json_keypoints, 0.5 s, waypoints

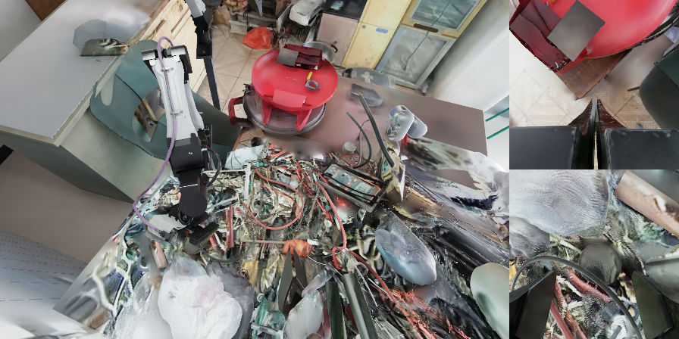R 7 -686 139, -33 -66 -67, -85 52 -10, 83. L 265 141 246, 38 -71 -59, -92 -36 -16, 0. Camera 171 -829 810, 3 45 -89, 100 -7 0
{"right": {"points": [45.7, -606.0, 219.5, 50.3, -712.0, 143.5, -37.0, -659.0, 133.6]}, "left": {"points": [218.9, 226.8, 316.5, 255.5, 137.6, 244.3, 273.9, 144.8, 247.5]}}

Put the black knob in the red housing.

{"right": {"points": [41.3, -629.7, 175.6, 42.2, -722.6, 83.8, -44.7, -667.5, 84.8]}, "left": {"points": [218.8, 226.8, 316.6, 255.6, 137.8, 244.4, 274.0, 145.0, 247.6]}}
